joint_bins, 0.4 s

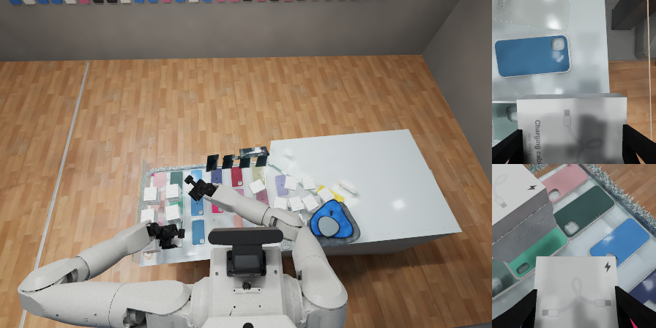R joints -43 -4 75 66 -48 -37 -6, 588 280 61, 38 55 -74, 82 -57 -1, 62. L joints 43 83 -92 -110 14 12 37, 315 362 40, -2 -34 -94, -100 0 1, 74. Camera 8 3 1411, 48 -2 -88, -3 -100 0

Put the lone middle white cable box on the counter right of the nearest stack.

125 134 137 115 123 136 128 161 127 126 128 131 128 127 126 196
